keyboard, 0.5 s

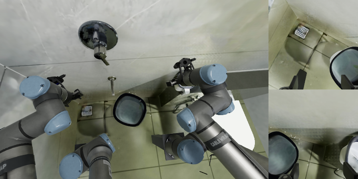R 275 627 282, -7 94 33, 94 -6 35, 76. L -322 652 152, -6 99 8, 81 0 58, 75. Camera 1489, 4 94 33, 100 -5 0

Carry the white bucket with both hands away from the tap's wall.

R> a27 f126 k3 q7 j1 x11 L> d60 f114 s17 k6 q10 l1 x11
